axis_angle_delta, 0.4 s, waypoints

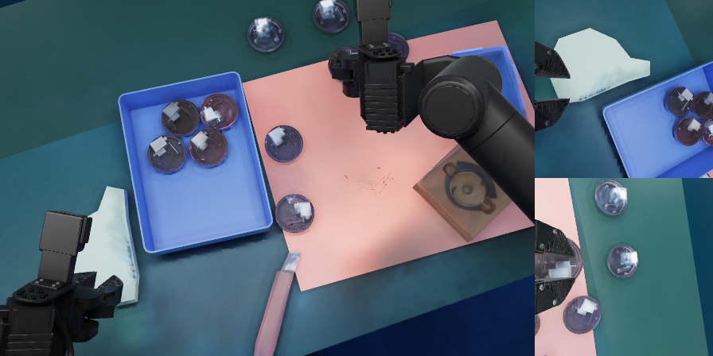R 604 -119 98, 57 6 -82, 11 -99 1, 25. L 236 249 141, 33 -6 -94, -17 -98 0, 25. Camera 148 18 1046, 26 0 -97, 1 -100 0

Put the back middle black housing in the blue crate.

right position: -7.6 10.8 6.2; rotation: 0.03 -0.05 1.00 14.9; gripper: 0.0
left position: 0.0 0.0 0.0; rotation: 0.56 0.11 -0.82 0.1; gripper: 2.6
